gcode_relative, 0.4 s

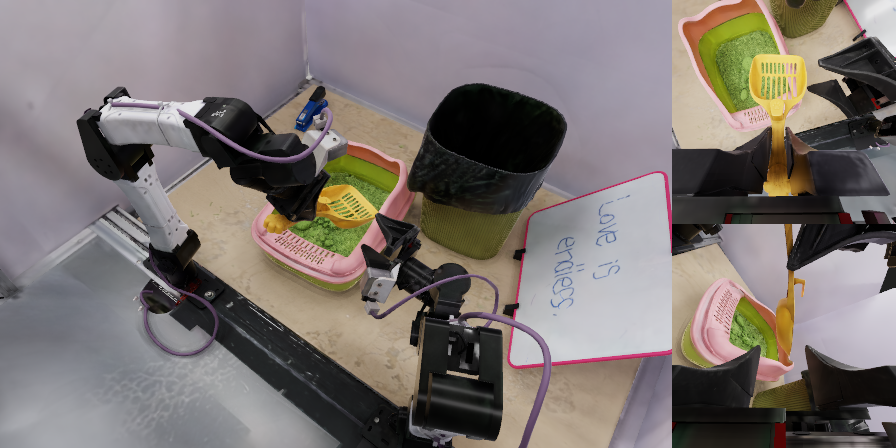R 215 -46 214, 1 99 10, 39 -10 92, 67. L 153 54 274, 65 -18 -74, -27 -96 0, 22. Camera -272 -337 938, 50 39 -78, 61 -79 0

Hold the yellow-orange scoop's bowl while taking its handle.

T1 G91 G1 X1.0 Y16.8 Z1.0 A0.5 B0.1 C0.1 S66.1
T2 G91 G1 X0.0 Y0.0 Z0.0 A0.0 B0.0 C0.0 S0.0
